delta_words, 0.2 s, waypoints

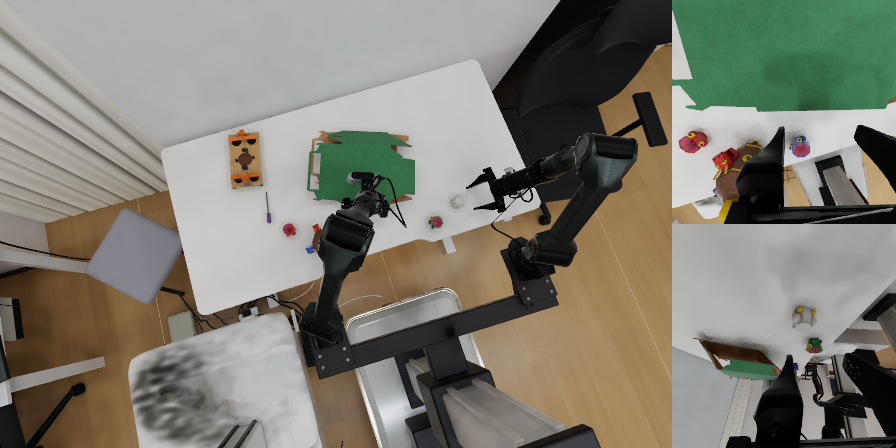R 453 1155 332, -60 79 -11, 30 10 -95, 65. L 93 1150 288, 0 99 10, 100 0 -5, 87. Camera 1255, 0 98 21, 100 0 0

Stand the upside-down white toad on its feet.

R right 4 down 22 away 5 tipnear 3 cw 5 close 1 L right 0 tipaway 0 close 1
